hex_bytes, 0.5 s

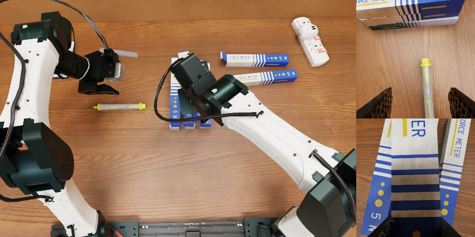R 36 648 293, -11 89 44, 98 2 20, 32. L -183 622 326, 56 83 6, -5 11 -99, 50. Camera 801, -1 94 34, 100 1 0

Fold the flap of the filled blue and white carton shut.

7097A9A7974A7F6943B1F58082272C7F971B7487BD
